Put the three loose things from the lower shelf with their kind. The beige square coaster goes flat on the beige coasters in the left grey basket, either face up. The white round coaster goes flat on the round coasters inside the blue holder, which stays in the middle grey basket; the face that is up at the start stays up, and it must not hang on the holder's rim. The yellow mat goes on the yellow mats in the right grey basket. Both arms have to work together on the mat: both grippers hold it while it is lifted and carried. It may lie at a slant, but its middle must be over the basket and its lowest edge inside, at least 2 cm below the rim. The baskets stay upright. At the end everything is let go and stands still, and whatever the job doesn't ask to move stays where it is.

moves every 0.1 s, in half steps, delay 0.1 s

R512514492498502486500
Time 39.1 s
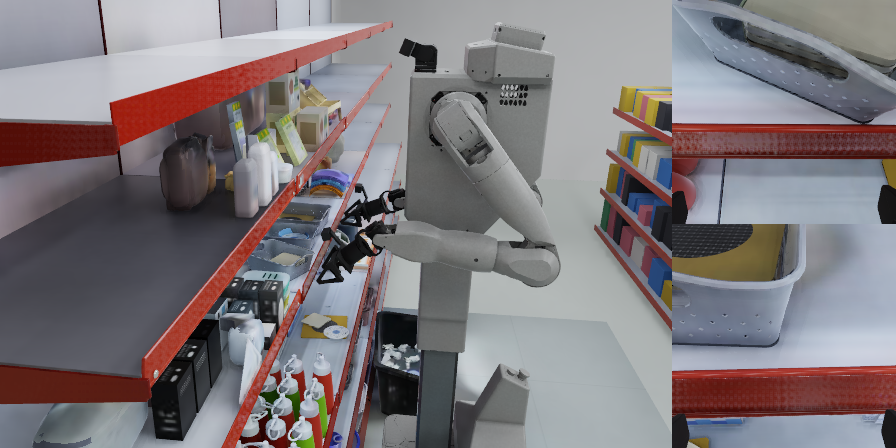C520 R508683764409539516518502598089e664657732 L489684644423563513516499599089e638664622

R524530480494504472500
R530532473493506466500
R532534468490508465500
R531534471490508465500e491506495
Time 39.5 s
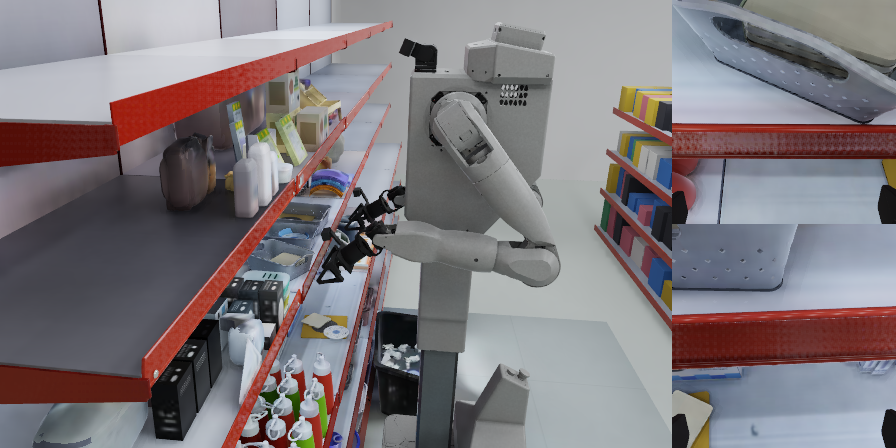C520 R513689762419557517521501598089e663657730 L489684644423563513516499599089e638664622

R529534471490506465500e486512502
R521534468492502464500
R516534473492506464500
R507536466492500473500
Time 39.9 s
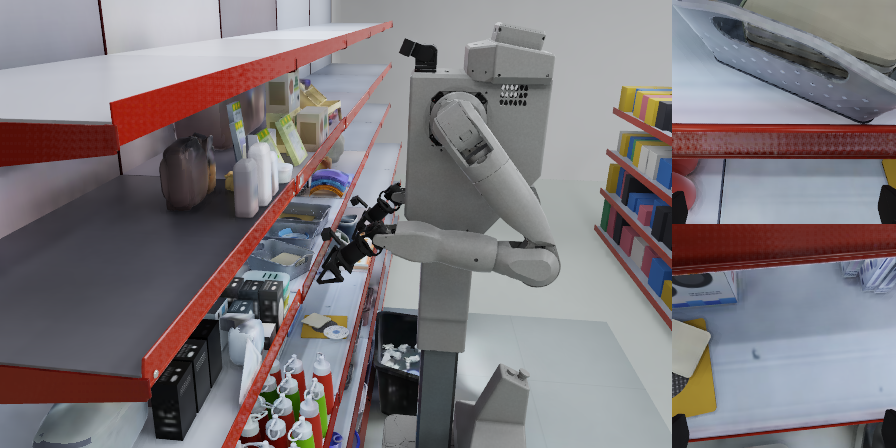C520 R520697757438577518527500596089e661659730 L489684644423563513516499599089e638664622

R511544466494486472500e481514707
R516556477501470478500e483494737
R514562469501456484500e480476753
R512568464500446491500e470458767
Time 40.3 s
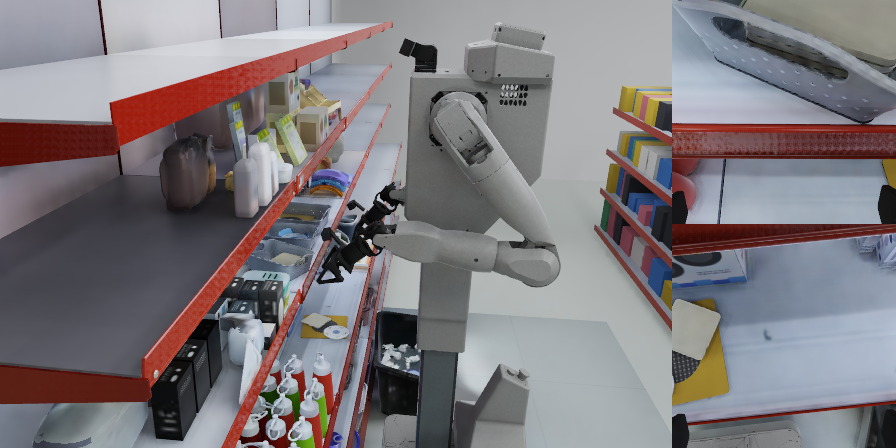C520 R519700753443581513524502597089e659661747 L489684644423563513516499599089e638664622

R511574466502438495500e456446778
R508580465503432497500e437436784
R507588464502426499500e418428782
R505594463500420500500e399424775
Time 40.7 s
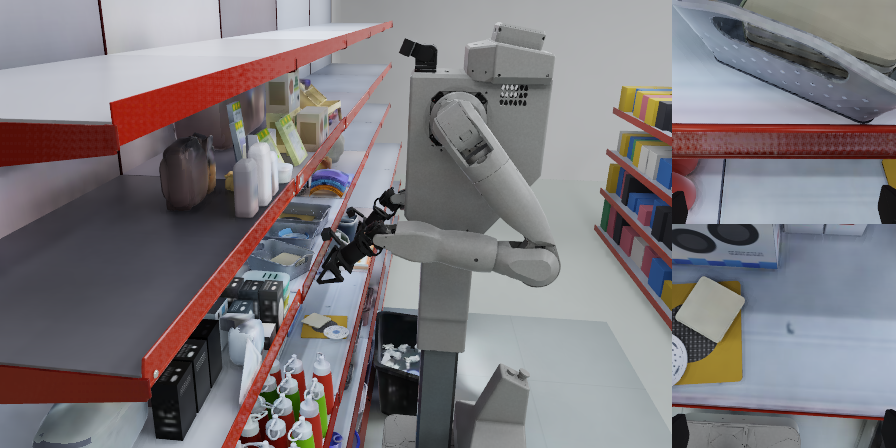C520 R518706748442582503508502600089e656659768 L489684644423563513516499599089e638664622

R504598465501414502500e385422762
R503604468503412503500e373422745
R503606472503408503500e365426723
R503608477504408505500e360432698
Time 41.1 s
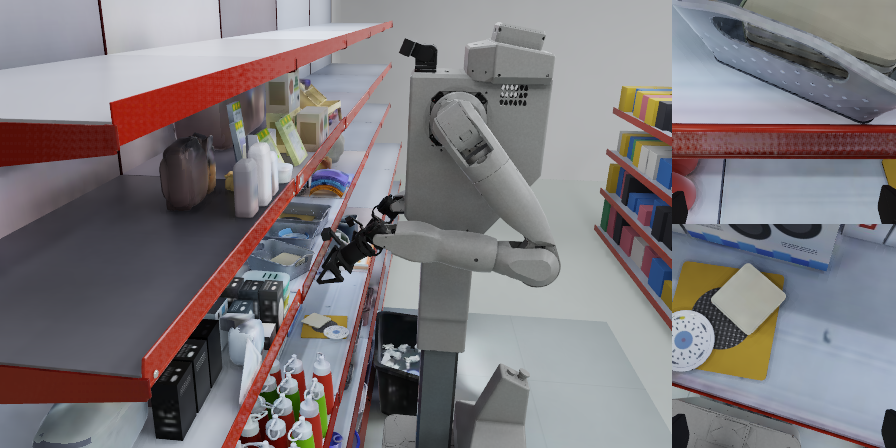C520 R517712741442580487484504599089e648655789 L489684644423563513516499599089e638664622

R501608484505408506500e360440670
R499604489505410506500e364452640
R496596495507416506500e373464607
R489584496507424506500e385480575
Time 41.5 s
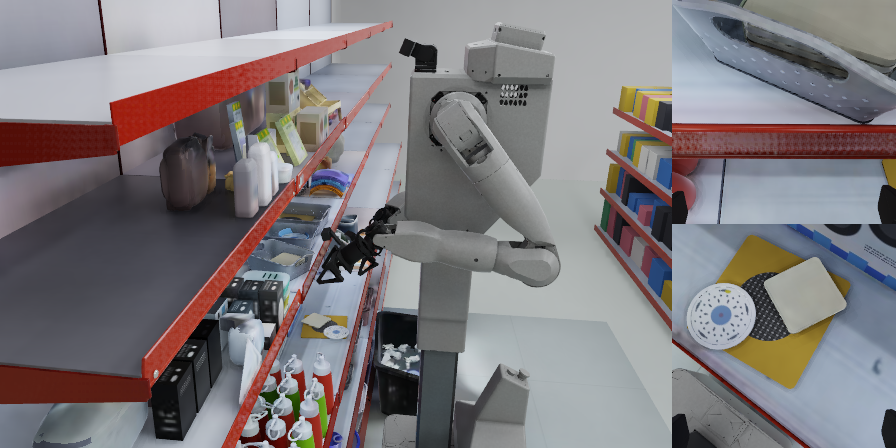C520 R517724734447578466450504587089e634650806 L489684644423563513516499599089e638664622

R484574490505430506500e395494548
R477568480501434506500e402508525
R472564473499440507500e406520506
R464560464494444507500e408532487
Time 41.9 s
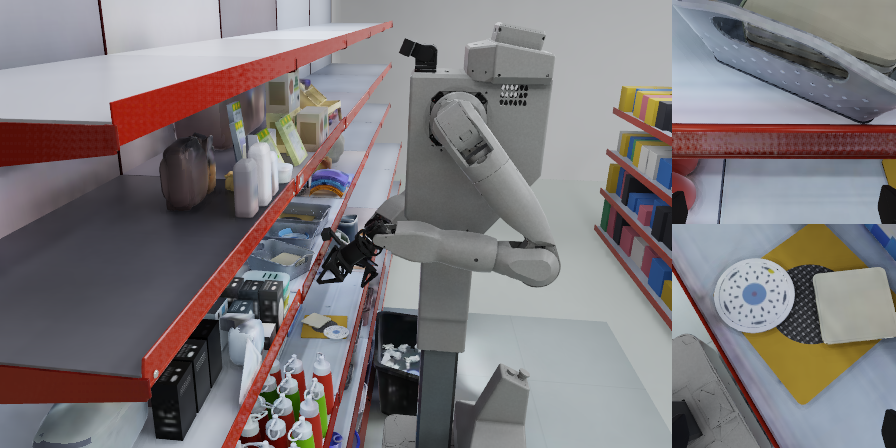C520 R516735731460577450423501564089e620650813 L489684644423563513516499599089e638664622

R458558456492448506500e408542472
R450552444490452507500e407548459
R449544437490456507500e410548453
R460524457494472505500e438532465
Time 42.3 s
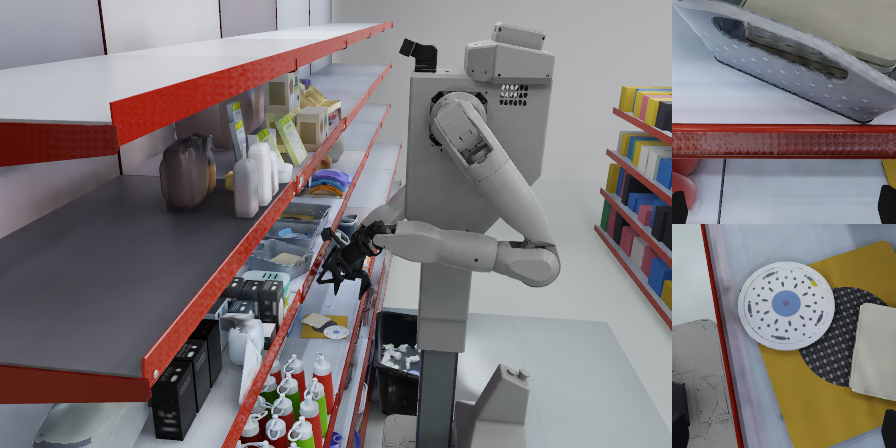C520 R511746724477573436406501535089e606655810 L489684644423563513516499599089e638664622

R464516466495480504500
R481518467495480503500
R483528473497482499500
R483514468496484502500
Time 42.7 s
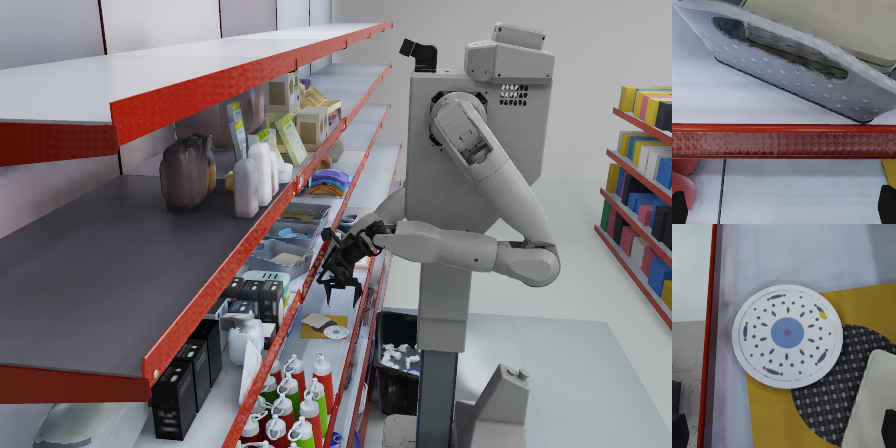C520 R506751719487571431402501519089e595660804 L489684644423563513516499599089e638664622

R484508474496488502500
R488508479496490502500
R492510482496490502500
R496512482497490499500
